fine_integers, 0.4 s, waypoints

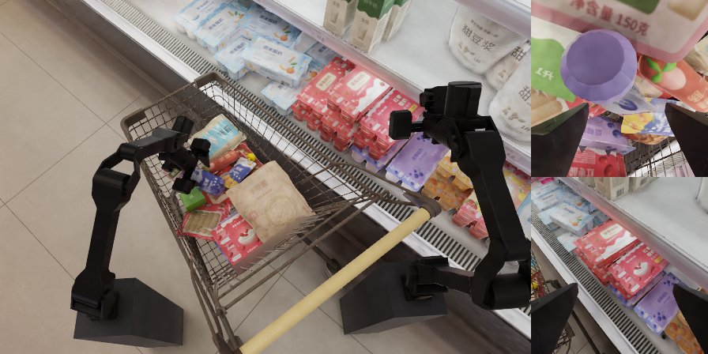R 355 -393 457, 75 3 -66, 3 -100 0, 86. L 418 174 73, -5 -37 -93, 92 -38 11, 69. Camera -151 3 1206, 44 -3 -90, -6 -100 0
35451,-39263,45660,-28430,-440,-12925,8600,41793,17353,7291,23673,15453,-3541,6893

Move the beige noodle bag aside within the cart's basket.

35452,-39252,45679,-28420,-440,-12932,8600,41754,17359,10495,23641,15530,-3560,7074
